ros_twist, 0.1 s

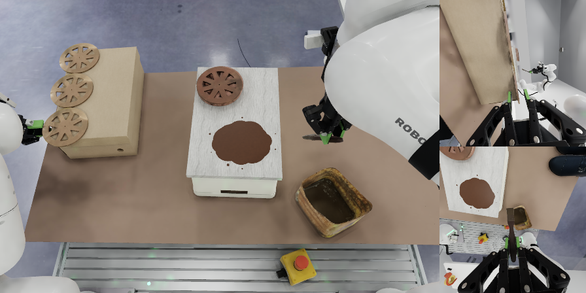R 293 -186 341, -7 -1 -100, 21 -98 -1, 20. L 456 527 123, 4 -100 0, 0 0 100, 36. Camera -11 0 869, 47 4 -88, 0 -100 -4

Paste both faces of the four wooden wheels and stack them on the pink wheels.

right_twist: {linear: {x: 0.000, y: 0.000, z: 0.000}, angular: {x: 0.00, y: 0.00, z: 0.00}}
right_gripper: {position: 0.000}
left_twist: {linear: {x: 0.000, y: -0.028, z: -0.002}, angular: {x: 0.00, y: 0.00, z: 0.00}}
left_gripper: {position: 0.036}
